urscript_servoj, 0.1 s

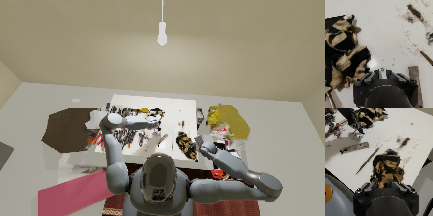R joints 43 6 -100 132 91 -41 17, 377 -210 135, 40 30 -87, 59 -81 0, 24. L joints -33 -68 103 -86 -122 28 -16, 557 48 17, 27 -21 -94, -62 -79 0, 18. Camera -120 -14 1376, 56 3 -83, 8 -100 1
servoj([0.7569, 0.1060, -1.7427, 2.3041, 1.5860, -0.7231, 0.2946]) # right
rq_move(195) # right
servoj([-0.5772, -1.1791, 1.7978, -1.4990, -2.1306, 0.4949, -0.2834]) # left
rq_move(209) # left

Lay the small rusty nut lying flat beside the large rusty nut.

rq_move(194) # right
servoj([-0.5887, -1.2149, 1.8478, -1.4794, -2.1527, 0.4608, -0.2555]) # left
rq_move(255) # left
